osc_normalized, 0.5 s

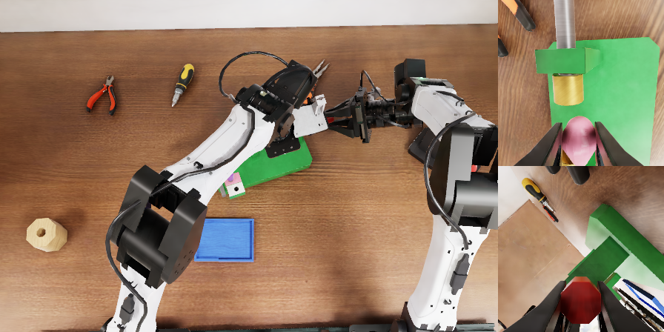R 451 -137 83, 12 91 -40, -68 -22 -70, 22. L 411 -36 96, 29 -16 -94, -93 -27 -24, 22. Camera 39 34 883, 36 0 -93, -2 -100 -1

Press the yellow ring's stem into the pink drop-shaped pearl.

[0.000, 0.000, 0.000, 0.000, 0.000, 0.000, 0.82, -0.004, -0.001, 0.007, -0.001, 0.004, 0.003, 0.83]
